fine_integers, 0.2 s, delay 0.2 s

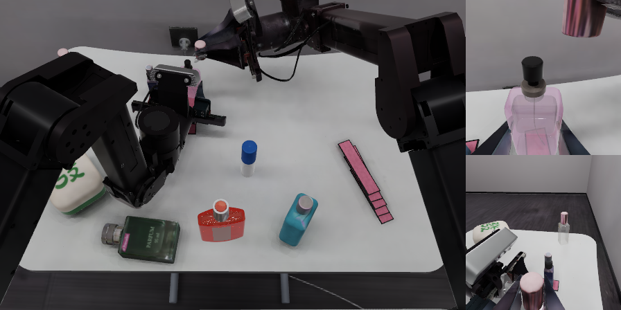R 485 40 133, -19 98 -11, 98 19 -3, 18. L 477 70 38, 96 -21 -18, -21 -98 0, 39. Camera -5 -5 691, 45 -1 -89, 0 -100 1
48468,4030,13317,-11616,-13587,-9948,1805,47720,6988,3823,22999,-2437,19123,3869

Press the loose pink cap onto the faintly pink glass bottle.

48559,5111,13741,-11909,-13588,-9976,575,47718,6985,3826,23008,-2425,19139,2686
